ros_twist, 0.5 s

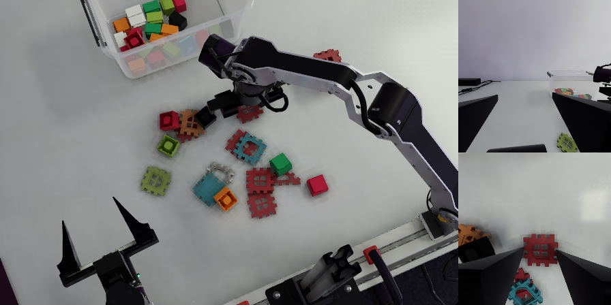R 360 -42 14, 2 2 -100, -3 -100 -2, 52. L 239 304 196, 100 5 -7, 5 -100 -2, 88. Camera -57 186 1381, 24 -11 -96, -41 -91 0

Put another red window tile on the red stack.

right_twist: {linear: {x: 0.000, y: -0.034, z: 0.088}, angular: {x: 0.00, y: 0.00, z: 0.00}}
right_gripper: {position: 0.034}
left_twist: {linear: {x: 0.000, y: 0.000, z: 0.000}, angular: {x: 0.00, y: 0.00, z: 0.00}}
left_gripper: {position: 0.088}
